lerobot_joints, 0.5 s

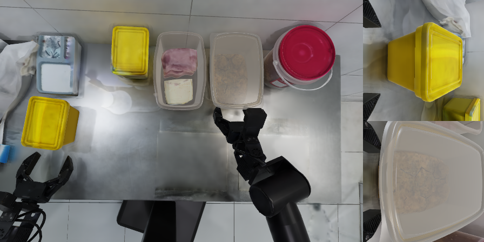R joints -6 -21 36 -101 -32 40 -22, 461 -59 29, 68 24 -69, 33 -94 1, 89. L joints 64 31 0 -86 42 -42 3, 97 465 28, 83 18 -53, 22 -98 0, 101. Camera 292 103 699, 8 -2 -100, 34 -94 4
{"right_j1.pos": -6.0, "right_j2.pos": -21.4, "right_j3.pos": 35.5, "right_j4.pos": -101.1, "right_j5.pos": -32.5, "right_j6.pos": 39.5, "right_j7.pos": -21.7, "right_grip.pos": 87, "left_j1.pos": 63.8, "left_j2.pos": 31.3, "left_j3.pos": -0.2, "left_j4.pos": -85.8, "left_j5.pos": 41.7, "left_j6.pos": -42.2, "left_j7.pos": 2.7, "left_grip.pos": 98}

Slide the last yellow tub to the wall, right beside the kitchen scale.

{"right_j1.pos": 4.9, "right_j2.pos": -28.5, "right_j3.pos": 31.0, "right_j4.pos": -120.0, "right_j5.pos": -38.0, "right_j6.pos": 45.0, "right_j7.pos": -28.6, "right_grip.pos": 87, "left_j1.pos": 58.5, "left_j2.pos": 33.7, "left_j3.pos": -0.2, "left_j4.pos": -86.2, "left_j5.pos": 43.0, "left_j6.pos": -36.5, "left_j7.pos": 4.1, "left_grip.pos": 99}
